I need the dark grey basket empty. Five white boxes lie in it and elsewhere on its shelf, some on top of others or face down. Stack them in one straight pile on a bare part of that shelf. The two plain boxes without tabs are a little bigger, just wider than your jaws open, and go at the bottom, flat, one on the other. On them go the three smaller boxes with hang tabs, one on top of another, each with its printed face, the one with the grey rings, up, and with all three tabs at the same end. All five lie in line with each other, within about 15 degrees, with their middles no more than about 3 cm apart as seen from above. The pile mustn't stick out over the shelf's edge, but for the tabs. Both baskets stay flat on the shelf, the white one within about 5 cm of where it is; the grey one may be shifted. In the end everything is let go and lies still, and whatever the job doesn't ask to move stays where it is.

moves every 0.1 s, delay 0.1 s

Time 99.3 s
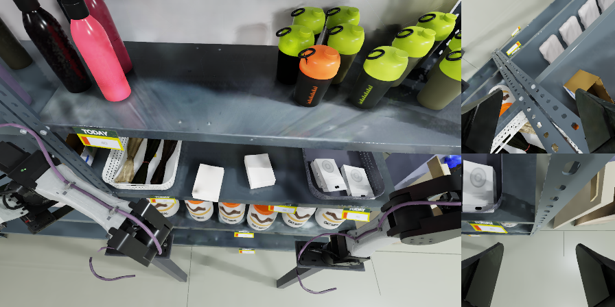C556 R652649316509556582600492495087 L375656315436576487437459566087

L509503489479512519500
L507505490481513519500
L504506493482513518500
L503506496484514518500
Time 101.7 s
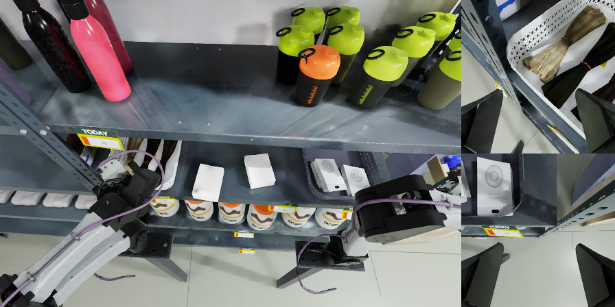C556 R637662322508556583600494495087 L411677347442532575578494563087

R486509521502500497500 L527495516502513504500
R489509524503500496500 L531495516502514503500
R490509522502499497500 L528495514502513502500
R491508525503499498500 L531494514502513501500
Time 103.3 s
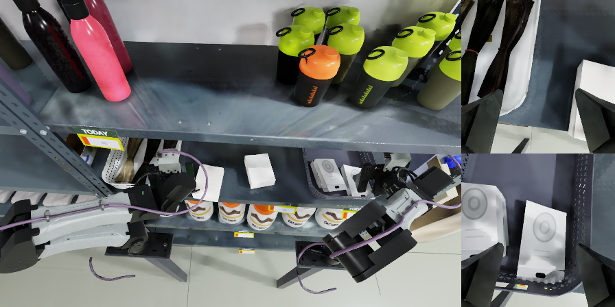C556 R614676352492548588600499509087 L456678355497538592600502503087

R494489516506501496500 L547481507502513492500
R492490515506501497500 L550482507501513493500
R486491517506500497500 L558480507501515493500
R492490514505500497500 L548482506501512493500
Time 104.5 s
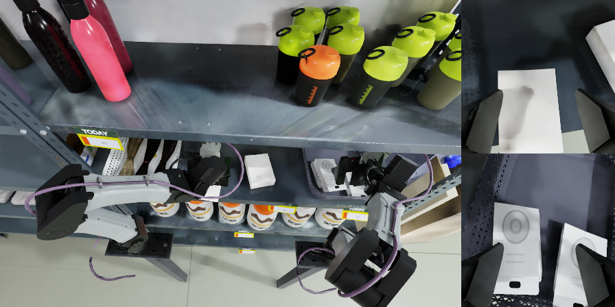C556 R598676359485545588599500517087 L485681363519553583597501478087

R494498499 L507500511495502499500
R494499498500502499500 L499499507495500500500
R492498497 L495499509495498501500
R493498497500502499500 L496499509496498501500
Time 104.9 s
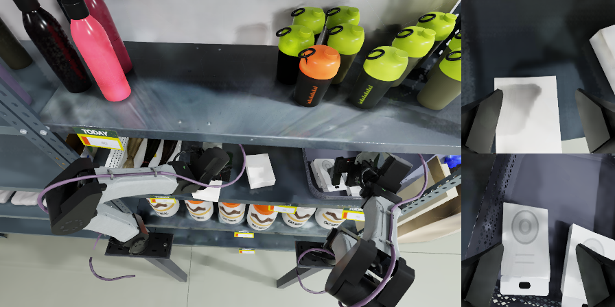C556 R595676358485546588599500517087 L485683365517558579598500478087

R494499497 L497500507496498501500
R496500498 L499499506497499500500
R496500497499502500500 L499497506497499499500
R496500496 L499496506498498499500
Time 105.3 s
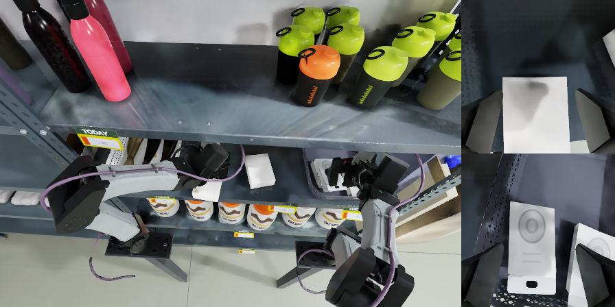C556 R593677358485547587599500517087 L482685366514562577598502480087

R495500495499501499500 L498496506498498499500
R496500496 L500495506
R497499498 L502495505
L504494505
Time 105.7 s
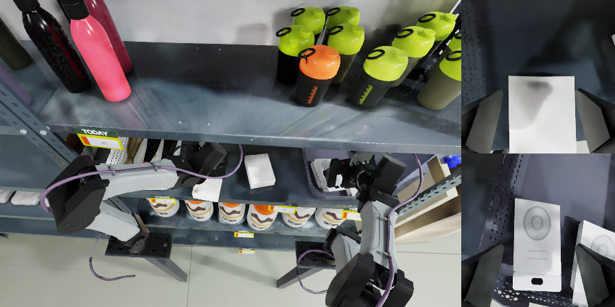C556 R591677356485548586599501517087 L480686367512564576598503482087

L505493505
R501498500 L505493505
R501497500 L505493505
R501498500 L505493505
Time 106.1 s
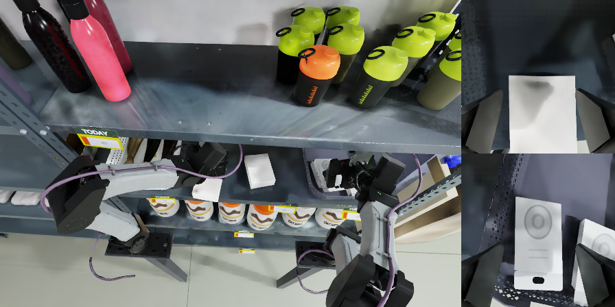C556 R591677356485548586599501517087 L480686367512565575598503481087

L505493505
L504494505
R501498501 L503496504
R501498501 L502498502
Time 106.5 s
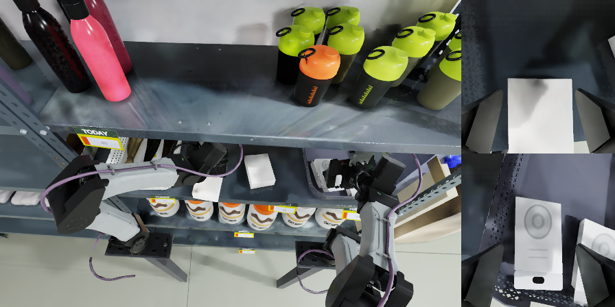C556 R591677356485548586599501516087 L481684368513564576598502482087

R500498501 L502499501
R500498501 L502499501
R500498501
R501498501
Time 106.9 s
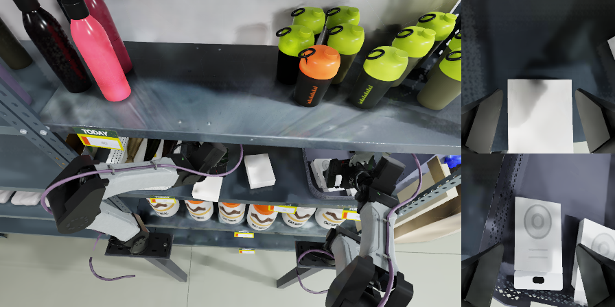C556 R591677356486548587599500516087 L481684368513564576598502482087

R500498501
R500498501
R500498501
R501498501
R501498501
R501498501
R501498501
R501498501
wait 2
R499503505 L501504508499499500491
R497507508 L502508516498499500491
R497511512 L503513526497499500482
R499511515 L505514531498500500487
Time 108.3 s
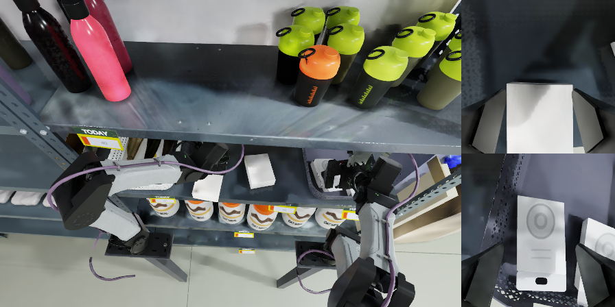C556 R589679357485549586599501517087 L481687371510567574599502485074

R502512516 L508513532499502499483
R502510516504501498500 L510512530500503499490
R504509516505501498500 L509511520501504499494
R504508515505501498500 L507510511502504499500
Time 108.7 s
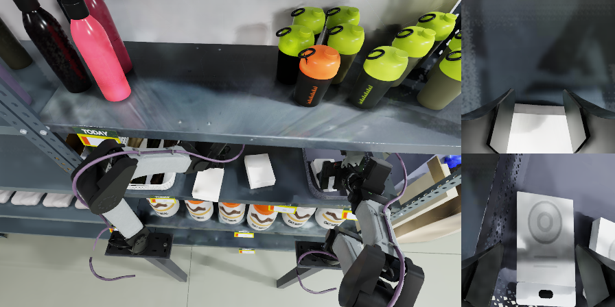C556 R589687359484552584599503517087 L482693380508570571599502486057

R504506514505501498500 L505507498503503499500
R503504513506500498500 L503506490503503499500
R503500512506500498500 L498507479
R503498511505500498500 L496506472
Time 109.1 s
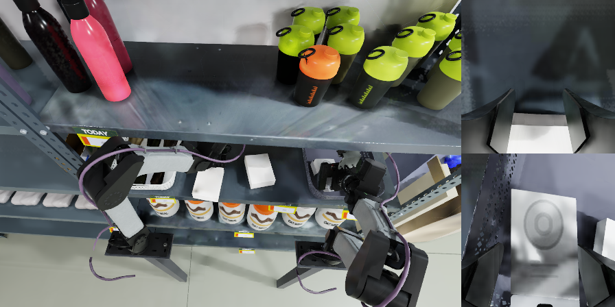C556 R589691360485551585599503516087 L483696379511569571599502484057

R503495510505500498500 L496499474
R502495508504500498500 L493500473
R502496506503500498500 L491501481
R501497505503500499500 L489502487500497502500
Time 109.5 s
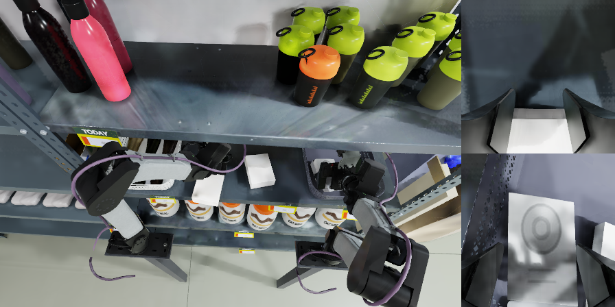C556 R589691361485550586599502516087 L485695373514568572598500481057

R502497505503500499460 L488503491500497502500
R501497505503500499460 L488503492500498503500
R501496505502500499460 L488503492500498503500
R501496505502500499460 L488503492500498503500
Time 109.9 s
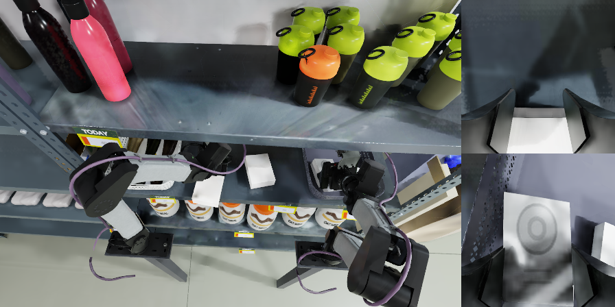C556 R589691361486549586599501516068 L485695373514568572598499482057

R501496505502500499460 L488503492500498503500
R501496505502500499460 L488503492500498503500
R501492505 L488497494503498503500
R501487506 L489490497506499502500
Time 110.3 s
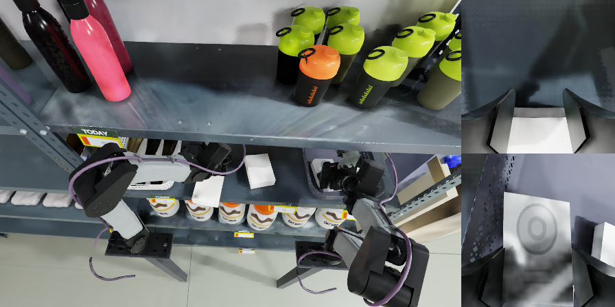C556 R589691361486550586599501516068 L484695372513567573599499483057

R501480507 L495480501511500502500
R501474508 L502470506516502501500
R502467510503500499490 L517470500520508504500
R502465510503500499490 L528473495522512506500
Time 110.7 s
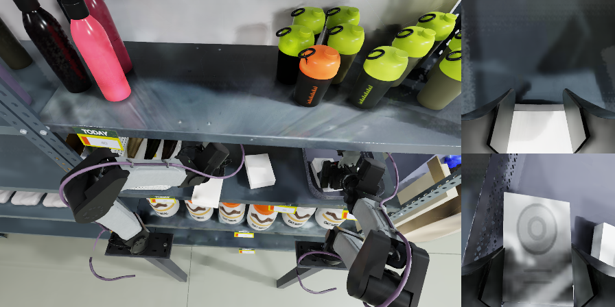C556 R589686362486549586599501516068 L486689370515559579598503479057

R502469508 L533479486522515509504
R502473507 L531481483522515510500
R502480505 L525486481521514511506
R502484505 L521489480521514513500
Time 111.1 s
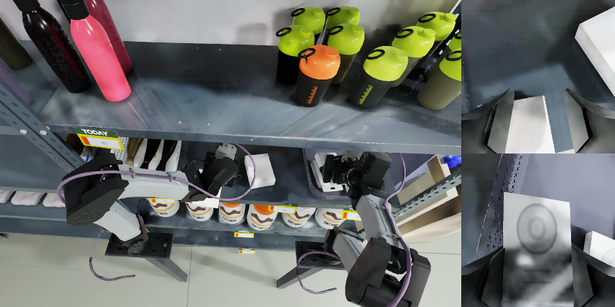C556 R589682363486550585599501516068 L496686360527546585591517462063

R502486505 L516493479520513514500
R502485506503500499490 L513496478520512515500
R502484507504500498490 L509498478520512516505
R503483508505500498490 L506499478520511517505
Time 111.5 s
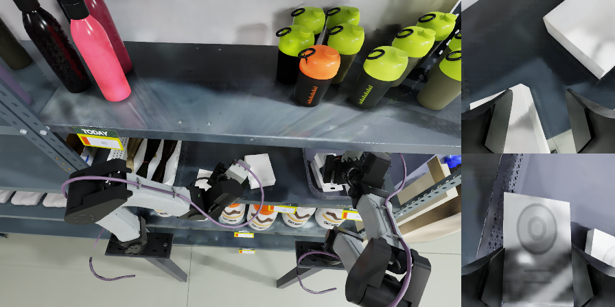C556 R589683362486551585599502515067 L500686352535537586581534452065

R503484508505500498490 L504499479519511517505
R502484508504500499490 L503499479519510517500
R502484508504500499490 L501500480519510517500
R502484508504500499490 L499501480519510518500
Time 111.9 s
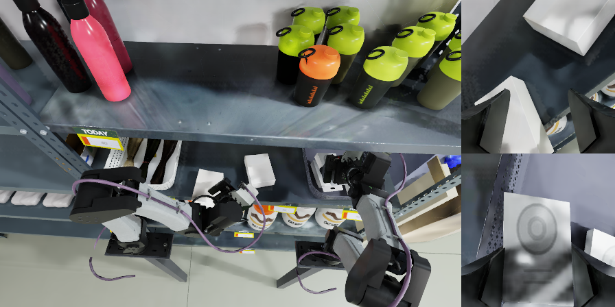C556 R589682362486551585599502515067 L501688342543528586564558449070

R502484508504500498490 L497502482518510518505
R502484508504500498490 L496501482518509518505
R502486507504500498490 L495501483518509518506
R502488506503500499490 L494502483518509518500
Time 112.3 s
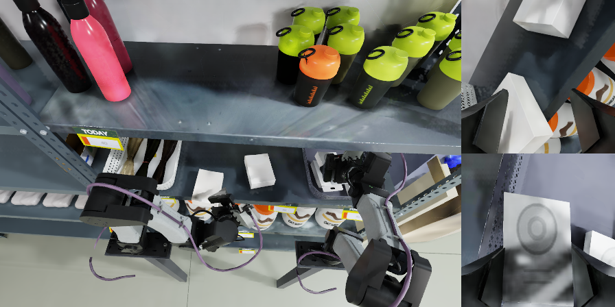C556 R589681363486550585599501515067 L500690335549524584547574452076

R502489505503500499490 L491502484518509518500
R502489505503499499490 L490502484518508518500
R502488505503499499490 L488502485518508518505
R502488505503499499490 L487502486518507518505
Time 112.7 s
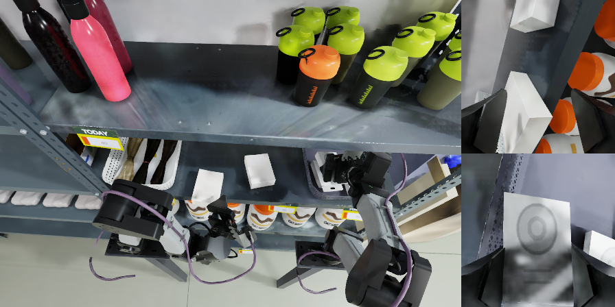C556 R589681363486550585599501515067 L498693329555520581526588461079

R502488505503499499490 L483502489518506518506
R502489505504499499490 L483500492517505516500
R502489505504499499490 L485499495514504512500
R501490505503499499490 L486497498511502509500
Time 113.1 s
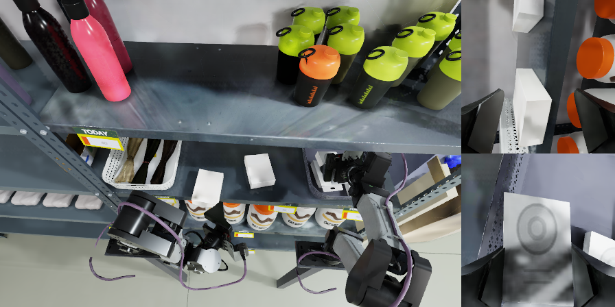C556 R589681363486550585599501515067 L493695325559517579506596474085

R501490505503499499490 L488496499509501507500
R501490505503499499490 L488497499508501507500
R501491504503499499490 L488499499508501508500
R501492504 L489500500507500507500
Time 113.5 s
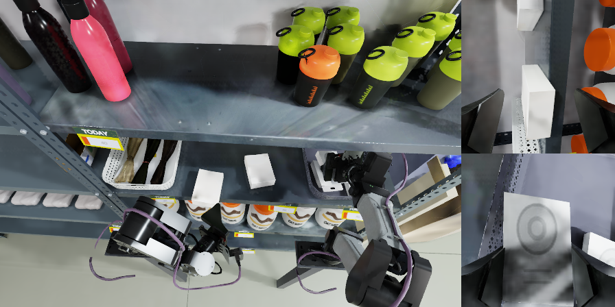C556 R589680363487550586599501515067 L491695324560516579500598481085

R501492504 L489500501506500506500
R501492504 L488500501506500506500
R501492504 L489500502506500505500
R501492504 L492499502505500504500
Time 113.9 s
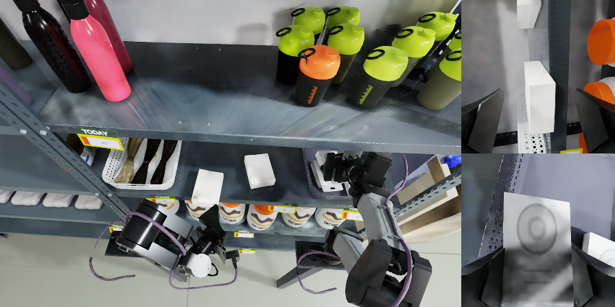C556 R590680363487550586599501515067 L488695324560515578495599485085

R501493503 L495498502503499502500
R501495502 L496497501
R500497501 L496497501
R499497501 L496497501
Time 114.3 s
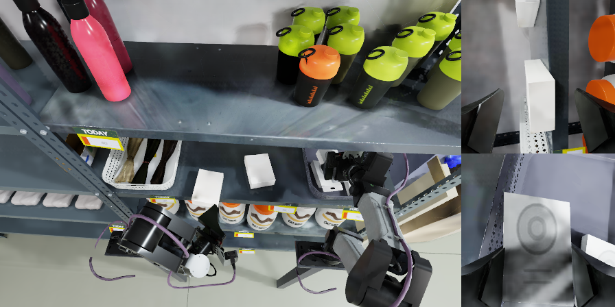C556 R590679364486549586599500515067 L488695324560515579494599486085

R499497502 L497497501
R499497501 L497497501
R499497501 L497497501
R499498501 L497497501
R499498501 L497497501
R499498501 L497497501
R500498501 L497498501
R500498501 L498498501
R500498501 L498498501
R500498501
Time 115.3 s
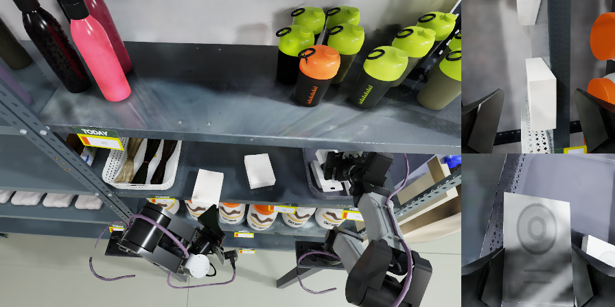C556 R589679364486549586599501516067 L487695324559514579493599487085

R500498501
R500498501
R500498501
R500498501
hold
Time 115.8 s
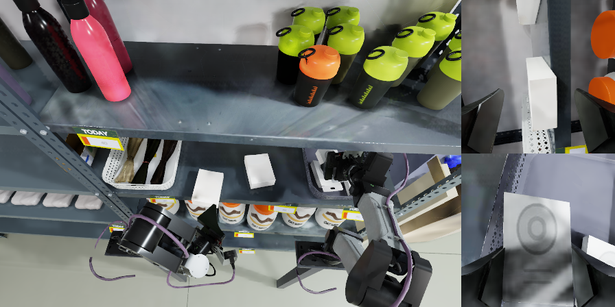C556 R589679364486548586599501516067 L487695324559515579492599488085

hold
hold
hold
hold
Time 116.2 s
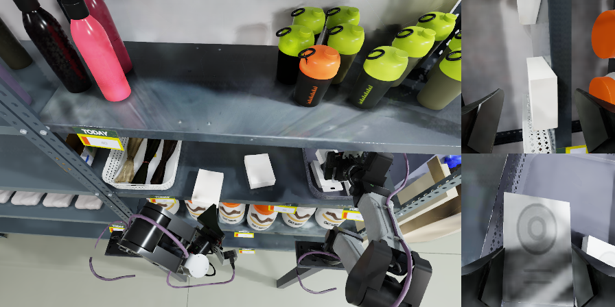C556 R589679364486548586599501516067 L487695324559514579493599488085

hold
hold
hold
L498501505500498500500
L495501510500495500500
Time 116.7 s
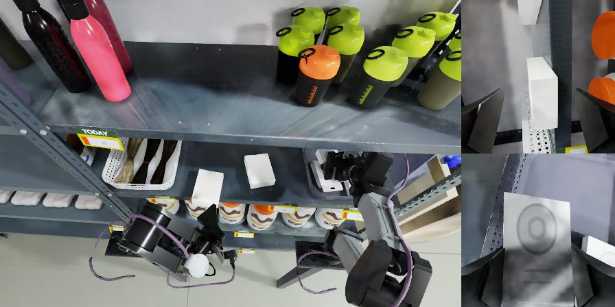C556 R589679364486548586599500516067 L487695324559514579493599488085

L492501515500492501500
L490501519501490501500
L489502520501489502500
L488503520500489502500
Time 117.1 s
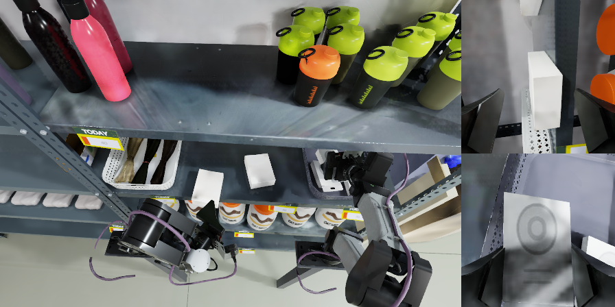C556 R589679364486548586599500516067 L485694329552513584495599487085

L489504520500489502500
L490504519500489502500
L492504516500490501500
L495504513500492501500
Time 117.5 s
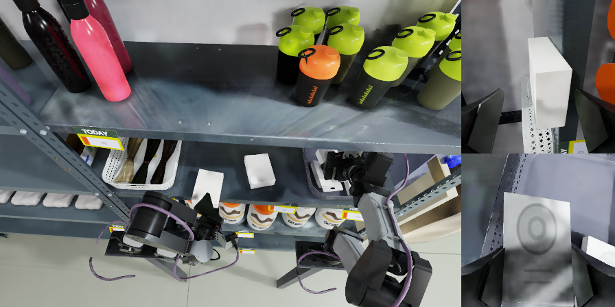C556 R589679364486548586599500516067 L481694336542513590496599487085

L498504508499495501500
L500504504499497501500
L502503502499499501492
L503502501499499500492
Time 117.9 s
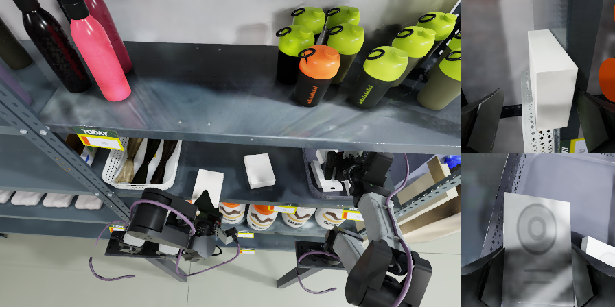C556 R589679364486548587599500516067 L480694337539513591496599487082

L503501501499499500484
L502501501499499500489
L502500501499499500483
L502501501499499501489
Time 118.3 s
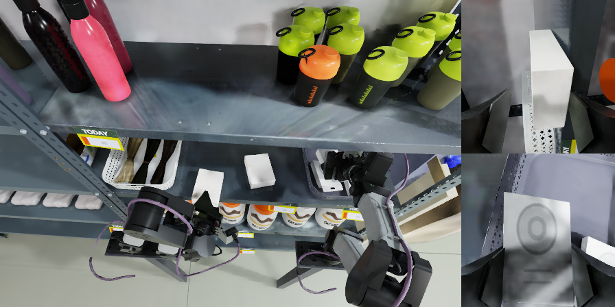C556 R589679364486548587599500516067 L480693337539513591496599487060

L502501501499499501483
L502501501499499501489
L502502501500499501493
L502503501
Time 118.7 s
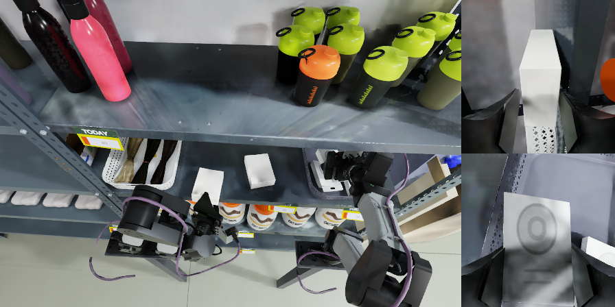C556 R589679364486548587599500516067 L480692337539513591496599487046

L502503501500499501460
L502503501500499501460
L502503501500499501467
L502503501500499501467
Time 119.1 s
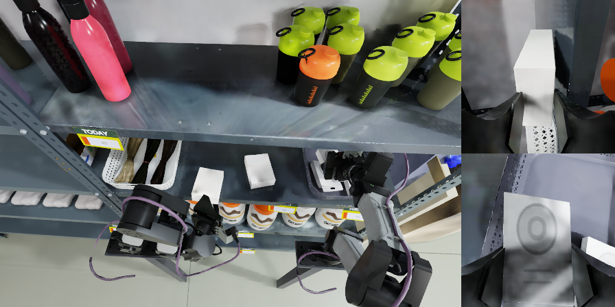C556 R589679364486548587599500516067 L480692337539513591496599487034

L502503501500499501467
L503494502
L503485502
L517476505500495501490
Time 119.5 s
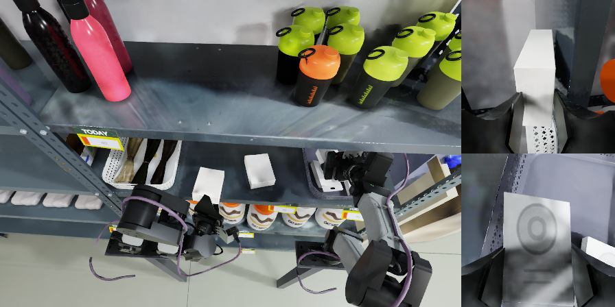C556 R589679364486548587599500516067 L481691338539513591496599487034

L532470507500492501490
L540476510500490503490
L535485511500490507490
L530491511500490509490
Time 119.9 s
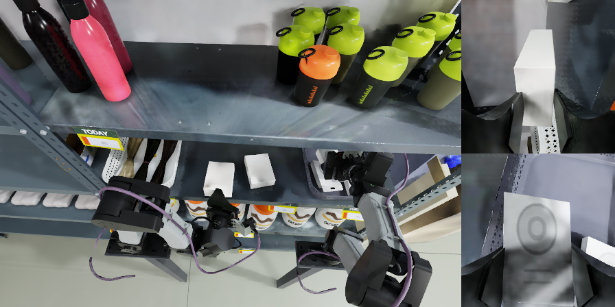C556 R589679364486548587599500516067 L495680339532512594505599486034

L518498508500493509490
L520501509499493509490
L523501510499493508490
L533497513499492506490
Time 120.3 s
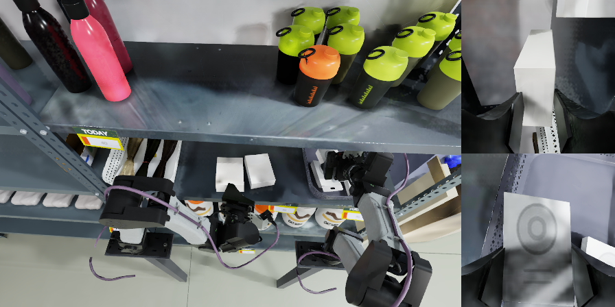C556 R589679364486548587599500516067 L505677342524514596502599486034

L523499509500494505490
L522502510499494506490
L524504511499494506490
L532502514498493505490
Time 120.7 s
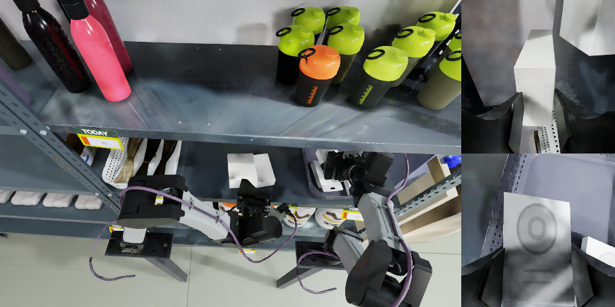C556 R589679364486548587599500516067 L516675345519515597503599484034

L523502510498494504490
L518506509498495505490
L515511508498496506490
L516513508498497506490
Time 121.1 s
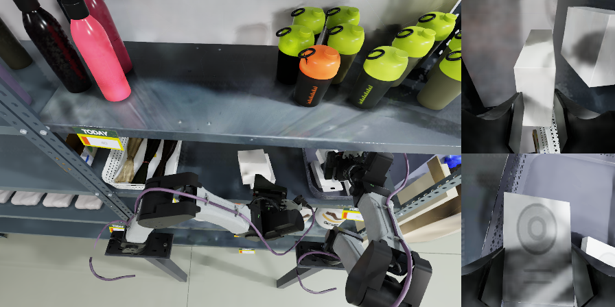C556 R589679364486548587599500516067 L525673348514516598505598483034

L513513507498497506490
L511511506498498505490
L508509504498498504490
L506510504498499504490
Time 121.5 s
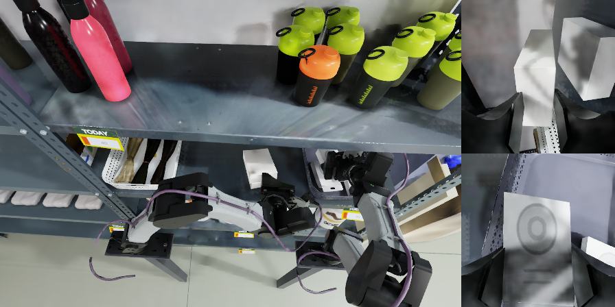C556 R589679364486548587599500516067 L530675350511517598503598482034

L506512504498499504490
L506513504497499503490
L507513504497499503490
L508513504497499503490
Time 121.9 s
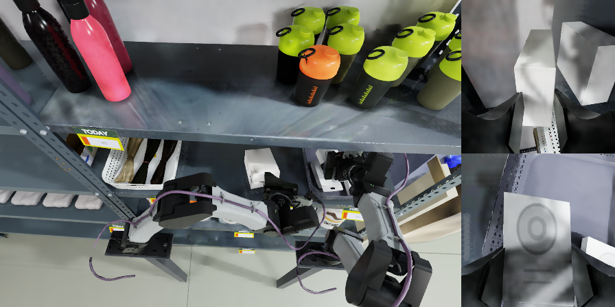C556 R589679364486548587599500516067 L532675350510518598503598481034

L506513503497500503490
L503513502498500503490
L500512501498500503490
L500511501498500503490
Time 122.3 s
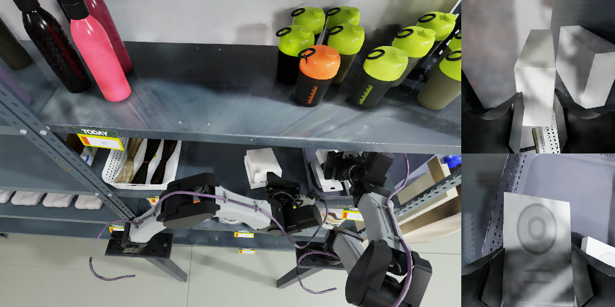C556 R589679364486548587599500516067 L533676351509519598504598481034

L500511501498500503490
L501511501498500503490
L501511501498501503490
L501510501498501503490
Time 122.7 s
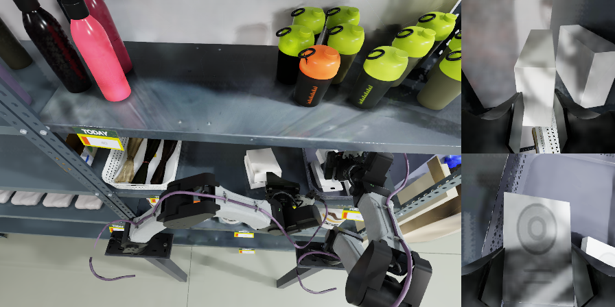C556 R589679364486548587599500516067 L533676351509519598503598481034

L501510501498501503490
L501510501498500503490
L501510501498500503490
L501510501498500503490
L501510501498501503490
L501510501498501503490
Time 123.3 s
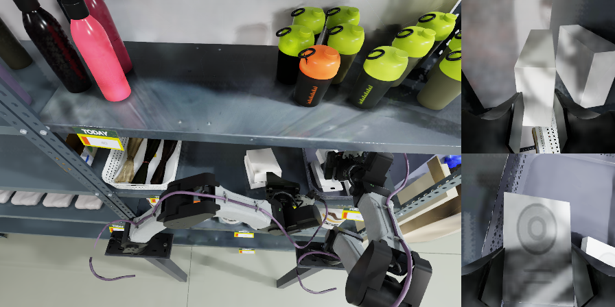C556 R589679364486548587599500516067 L533676351509519598503598480034

L501510501498501503490
L501510501499500503490
L501510501499500503490
L501510501499500503490
L501510501499500503490
L501510501499500503490
L501508501
L500504501
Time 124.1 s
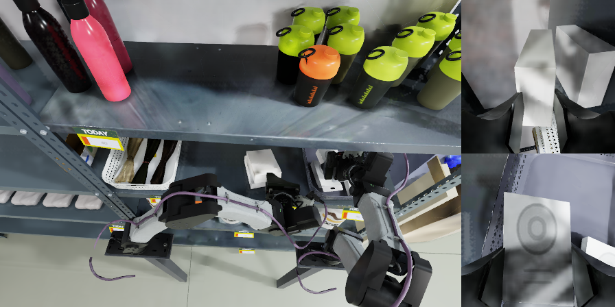C556 R589679364486548587599500516067 L533678351509520598501598480034

hold
hold
hold
L500502499501502500490
L499505499503502500490
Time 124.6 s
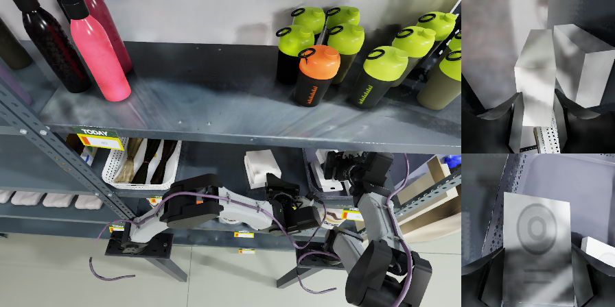C556 R589679364486548587599500516067 L533679351509520598501598480034

L497510498507504501490
L496512497510505502490
L497509497511504501490
L500503497510503498490
